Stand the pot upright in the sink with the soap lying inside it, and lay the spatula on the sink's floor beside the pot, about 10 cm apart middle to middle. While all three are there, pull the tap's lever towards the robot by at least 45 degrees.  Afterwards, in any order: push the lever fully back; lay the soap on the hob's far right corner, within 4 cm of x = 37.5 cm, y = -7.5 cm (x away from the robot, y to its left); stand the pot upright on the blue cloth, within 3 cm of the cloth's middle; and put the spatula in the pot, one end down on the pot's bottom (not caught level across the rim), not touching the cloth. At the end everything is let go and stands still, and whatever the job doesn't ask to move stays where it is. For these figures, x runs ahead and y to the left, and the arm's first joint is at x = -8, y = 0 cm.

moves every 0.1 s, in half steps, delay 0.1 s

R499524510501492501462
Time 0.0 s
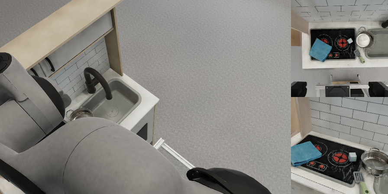C559 R431671331501600499567500574079e515584254

R497546517504484501462
R497576528506474503479
R499596533506468503500
R499604535504466501510
R499606535504466501500
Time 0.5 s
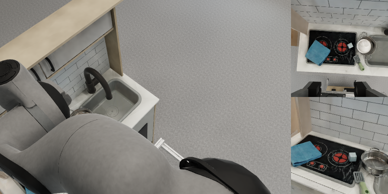C559 R430677334498600503561499579042e513583256

R496606535504464501500
R494604534504464501500
R492604534504462501500
R490606535504462501500
R490604535504462501500
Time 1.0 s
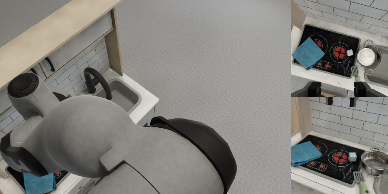C559 R429696341493600507542497591042e500579270

R490606538503462500500
R490608538503462500500
R489594537500468500500
R484590541501468499500
R482586544501468496500
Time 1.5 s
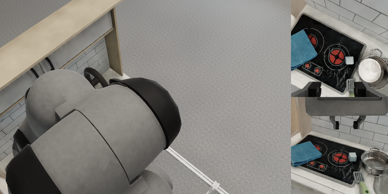C559 R428712347489599507522496597042e485579285

R483568537501474496500
R484564535501476496500
R484560533501476496500
R484556530501478496500
R489552528501480496500
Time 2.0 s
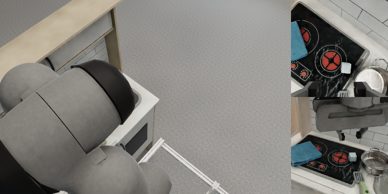C559 R426722352489599506507495600042e471583294

R490546524500484497500
R493540521501486499500
R493534518501488499500
R493532516501490499500
R493530516499490499500
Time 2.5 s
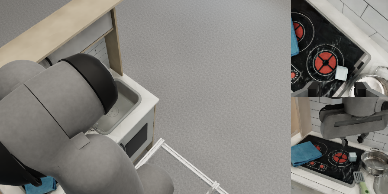C559 R425727355489599505498494600042e465586300

R493530516499490499500
R494528514500492500500
R496524510500494500500
R496518507
R497514506
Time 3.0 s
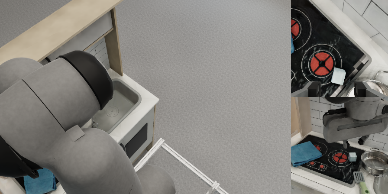C559 R424730357490599505494495600042e463588303

R497512503
R497512503
R500512503
R500508503
R500506503
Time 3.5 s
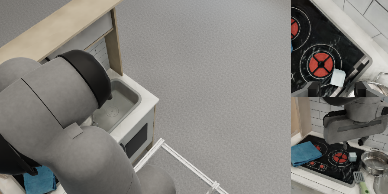C559 R424731357489599505493495600042e462589304

hold
hold
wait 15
R500514497501498499500
R499530496503496497500
R499532496
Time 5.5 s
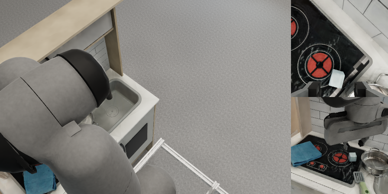C559 R424732357489599505493494600042e461589305

R500542497
R500546500
R499544504
R497542506
R494538508
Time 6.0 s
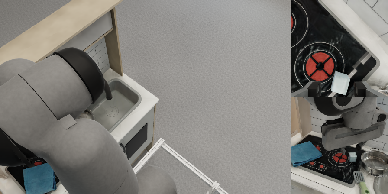C559 R424737356490599506492493599042e459592308

R494536508
R493536510
R494536508
R494530508
R494524508
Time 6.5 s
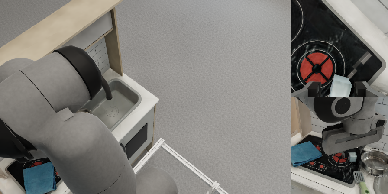C559 R423741356490599506492493599042e457595312

R496518507
R494516506
R494514506
R496514504
R497512506
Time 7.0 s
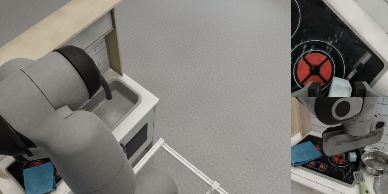C559 R423742357491599506491493599042e456596313

R499510504
R500506503
hold
hold
hold
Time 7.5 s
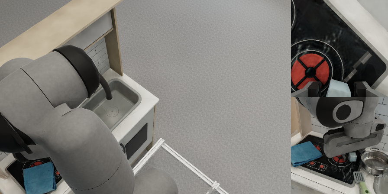C559 R423744357491599506491494599042e455597315

R499496499
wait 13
R503500497
R503500497499500499460
R503500497499502499460
R504500499499502499476
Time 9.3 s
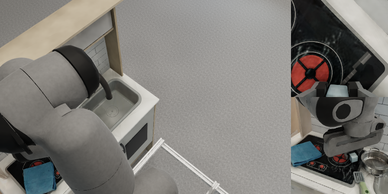C559 R422744358490599506491493599024e455597314

R504500499499502499477
R504500499499502499477
R503500500499502499477
hold
hold
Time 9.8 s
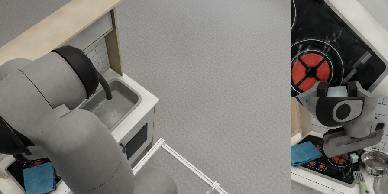C559 R423744357491599506491493599024e455597314

hold
hold
hold
R500480500501500501490
R501462501
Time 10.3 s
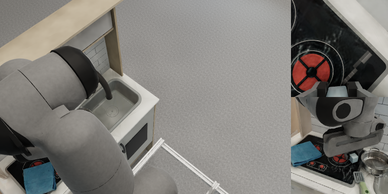C559 R423744357491599506492494599024e455597313

R510442507507498504490
R518428513510498507490
R537434531508498506490
R555446549510498504490
R555464552507498501490
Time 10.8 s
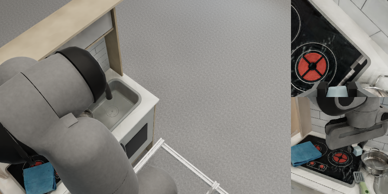C559 R424734360488599510494489599024e460592309

R557488559504496499490
R551508559501494496490
R540516554500494494490
R525532545500494494490
R511544537499492496490
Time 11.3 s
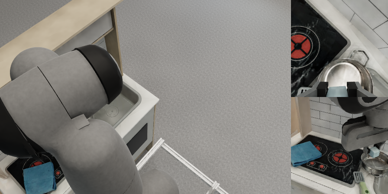C559 R434731369489599512496487599024e465590309

R506552528499492496490
R501548524500492497490
R499544521501492499490
R496540518501492499490
R496538518503492500490
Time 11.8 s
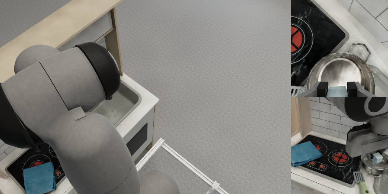C559 R436736371491599510496490599024e464593314

R496538518506492500490
R496538518506492500490
R496538518506494500490
R496532518504494501490
R494526517504494501490
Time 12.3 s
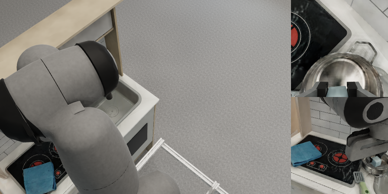C559 R436739371491599510496490599024e463595317

R496520518504494501490
R496516518506492500490
R496514516506492500490
R496514516506492500490
R497514511503494500490
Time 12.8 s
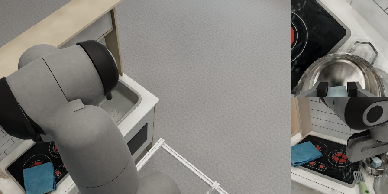C559 R436741372491599510495489599024e462596319

R499512510
R500508506
R499502504
hold
hold
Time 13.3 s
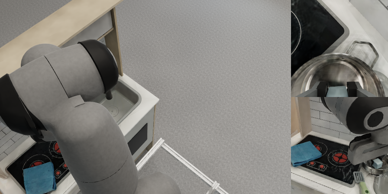C559 R435743374491599511493488599023e462598321

hold
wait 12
R503498497500500500514
R503498497500502500514
R503498497500502500514
hold
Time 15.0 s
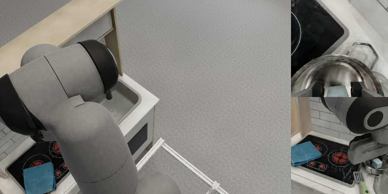C559 R435743374491599511492488599035e462598321

hold
hold
hold
R500480500
R499462501
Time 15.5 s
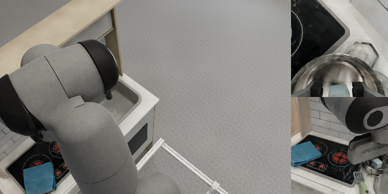C559 R435742373491599511493488599037e463597320

R503446497500500503500
R504438493500500506500
R511446486503502511500
R520456480506502517500
R525470480507502521500
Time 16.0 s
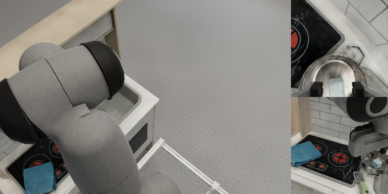C559 R435734373488598513495487599037e467593315

R531480486511500520500
R534488489511500520500
R530494487513498521500
R531500480513500527500
R534504475513502533500
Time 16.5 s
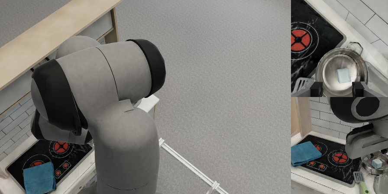C559 R441730369476595518499481598037e485591318

R544510462501508533500
R551512455493512530500
R542508460489514525500
R535504465486514520500
R527502467484514516500
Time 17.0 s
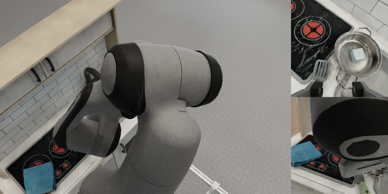C559 R452732360465592517508485599037e509595322

R521502470483512511500
R517500477484510510500
R511498486489508508500
R508496492492506508500
R506496494494506508500
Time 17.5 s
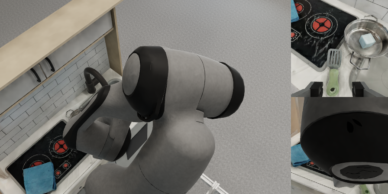C559 R458734354462592510515495599037e517596319

R504496496497506508500
R504496496499506510500
R503496494499504510500
R501496496497504511500
R496496501499504510500
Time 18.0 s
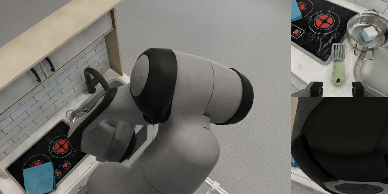C559 R461734351461592508518499598037e521596317

R493494507500502508500
R487494510503502508500
R486492511501500507500
R487492513501500507500
R489492511501500507500
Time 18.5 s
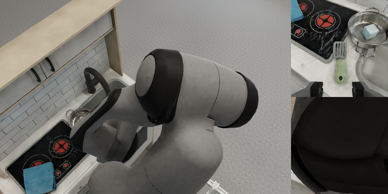C559 R462734350460591508519500598037e523597316

R492494511501502507500
R493498510
R494498508
R496500507
R499500504
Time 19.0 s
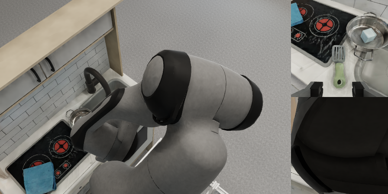C559 R461734351457590509520500598037e525598316

hold
hold
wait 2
R494518500
R487532501
R482542501501502499500
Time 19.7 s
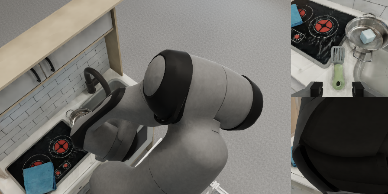C559 R460734351456590509520500598037e526598316

R479542504
R480538503
R486534506
R492530506
R493528507
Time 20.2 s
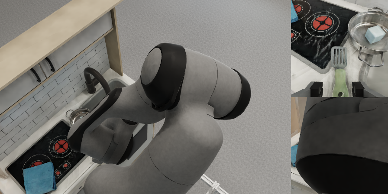C559 R457740351456590508520501598037e524605326

R494528506
R494528506
R496524504
R499520504
R500514503
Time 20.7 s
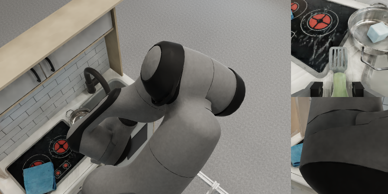C559 R455743352456589508521501598037e524609330

R503512503
R506510503
R506510503
R504508501
R503506500
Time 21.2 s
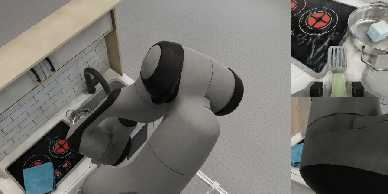C559 R455744352456589509521500598037e524610331

hold
hold
hold
hold
hold
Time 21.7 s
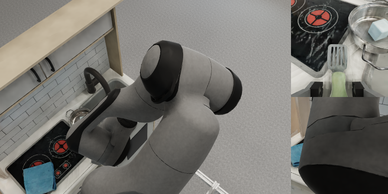C559 R455745352457590510521499598037e524611332

R500498500500500500463
R500498500500500500463
R500498500500500500480
R500498500500500500481
R500498500500500500481
R500498500500500500481
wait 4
R503480500497500500490
R507460499496500501490
R521436504484500504490
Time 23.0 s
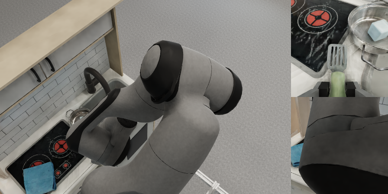C559 R455744353456589510520499598020e524610330

R537420506473502507490
R555424524460510506490
R566438541453514501490
R552462533463512497490
R540480548465514499490
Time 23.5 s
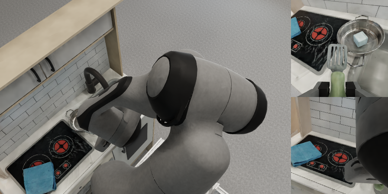C559 R460732358450586497523517596020e527598315

R530494555463516500490
R525502559465516501490
R521520569469518503490
R514534574475518503490
R507544569477516506490
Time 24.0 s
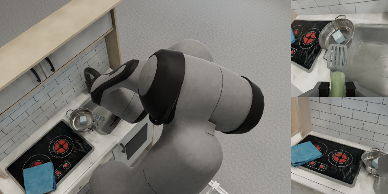C559 R466731370448585487531532589020e524597315

R493564558483512506490
R483580548486510506490
R479578535487506504490
R476582524490504501490
R480578517493502499490
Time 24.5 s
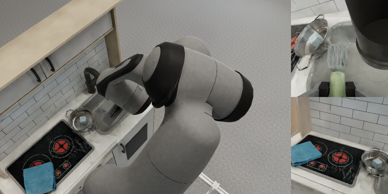C559 R465741379445582485535539585020e525606327

R484572510494502497490
R489564508494500497490
R493552507494500497490
R497544508
R499538510
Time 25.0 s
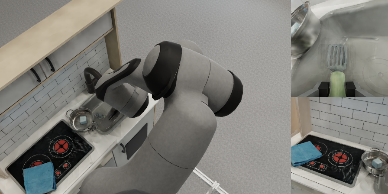C559 R462751380445581482534541585020e525615335

R500534508
R500532506
R500530506
R500530506496502496490
R501526504
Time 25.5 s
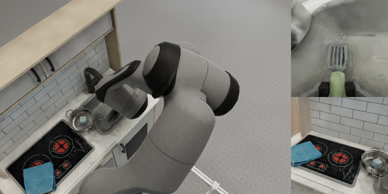C559 R461756381445581482534542584020e525619337

R501522504
R503516503
R503512503
R506510503
R506510503
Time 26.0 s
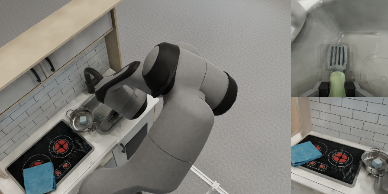C559 R461757381445581482534542584020e525621339

R504510501
R501508501
R500504500
hold
hold
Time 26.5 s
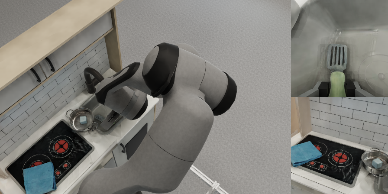C559 R461759382446582481535543583020e525622339

hold
hold
R500498500501500499514
R500498500501500499513
R500498500500500500512
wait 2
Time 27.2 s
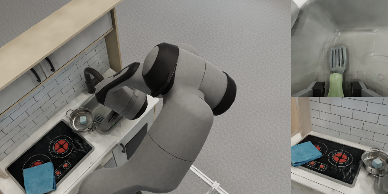C559 R461759382446582482536542583033e525622339

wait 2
R504478501
R508458506500500500500
R514432492510498499500
R517408475517496497500
R516398436528490494500
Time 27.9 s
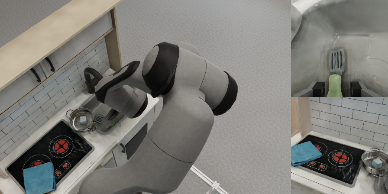C559 R462755383446583484536540584032e525619337

R518398405540484492500
R513412385544476490500
R508428378544470487500
R508452407531476489500
R499464422528470489500
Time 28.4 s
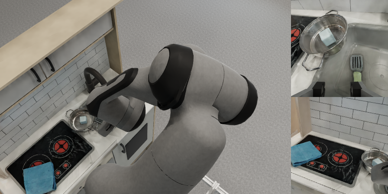C559 R461740371449586499529519594032e528606324

R490466436528462489500
R477468449528454489500
R469470458525448489500
R466476472523446489500
R463482483518444490500
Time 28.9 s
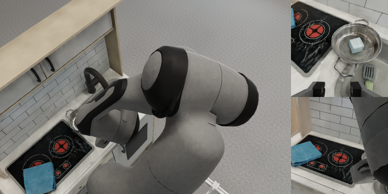C559 R456734362453588501507503600032e524600320

R476488487513458490500
R477492494508460492500
R482494501504462493500
R483496506503464494500
R486496506503468494500
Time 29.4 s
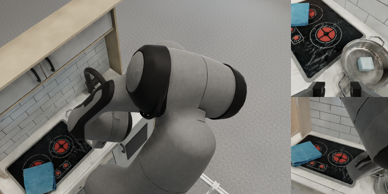C559 R449732361456590497484495599032e518597320

R489498506501472496500
R492500506500474494500
R493502507500474494500
R493502507500474494500
R497502506501476496500
